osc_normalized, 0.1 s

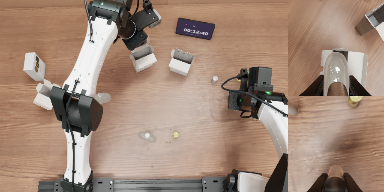R 295 -289 65, 33 -4 -94, -13 -99 0, 18. L 470 50 196, 22 -39 -89, -87 -50 0, 28. Camera 31 36 905, 32 1 -95, -1 -100 -1

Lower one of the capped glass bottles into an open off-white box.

[-0.023, 0.044, 0.010, -0.001, -0.001, 0.033, 0.71, -0.003, -0.004, -0.015, -0.003, 0.001, -0.017, 0.50]
